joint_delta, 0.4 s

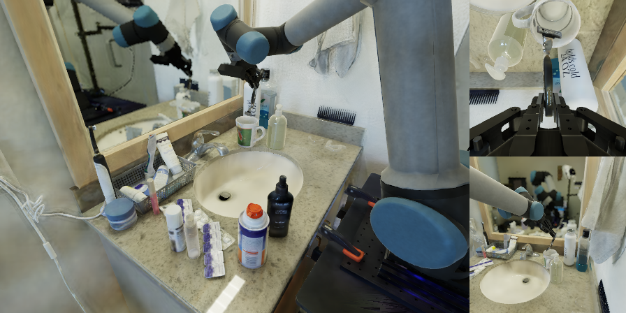R joints -203 -66 94 -135 -126 -118, 616 -272 251, 0 -63 -77, 100 -2 1, 12. Camera 142 537 490, 49 -71 -51, -82 -57 0

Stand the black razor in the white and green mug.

R501510495488495488488
